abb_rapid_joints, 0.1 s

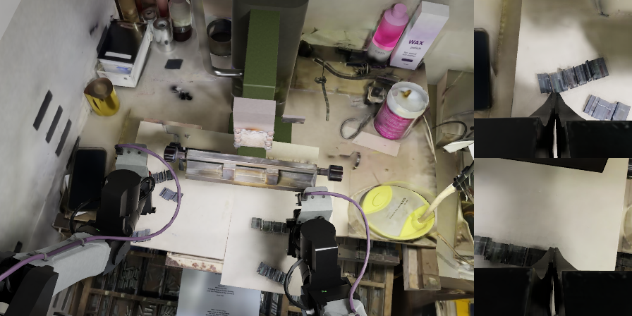R joints 16 68 11 24 7 4, 284 -166 26, 83 12 -54, 14 -99 0, 0. L joints -14 86 22 29 -12 -9, 339 179 20, 83 2 -56, 3 -100 1, 0. Camera 9 -44 901, 43 2 -90, 9 -100 2
T_ROB_R: MoveAbsJ [16.0,68.3,11.2,24.3,7.0,4.4], vmax, fine, tool0;
T_ROB_R: g_MoveTo 0.0;
T_ROB_L: MoveAbsJ [-14.0,85.8,22.3,28.7,-12.3,-9.1], vmax, fine, tool0;
T_ROB_L: g_MoveTo 0.0;

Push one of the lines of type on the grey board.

T_ROB_R: MoveAbsJ [16.9,68.9,10.8,24.0,8.5,5.8], vmax, fine, tool0;
T_ROB_L: MoveAbsJ [-14.5,86.1,22.3,28.7,-14.8,-9.7], vmax, fine, tool0;
